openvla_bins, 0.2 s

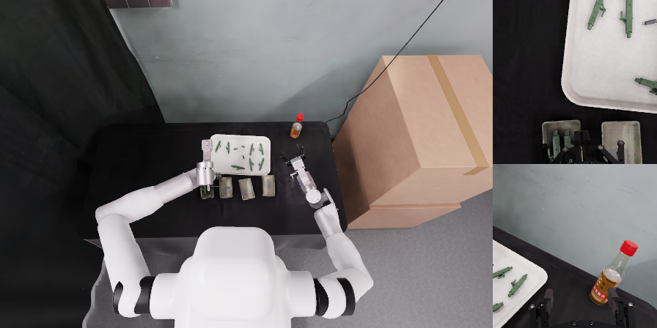R 202 -62 1225, -30 -81 51, 89 -43 -17, 71. L -158 62 1228, -5 9 99, 100 -8 5, 3. Camera 1184, 1 -45 -90

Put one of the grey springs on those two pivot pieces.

128 128 128 128 128 128 255 125 132 128 128 126 124 0
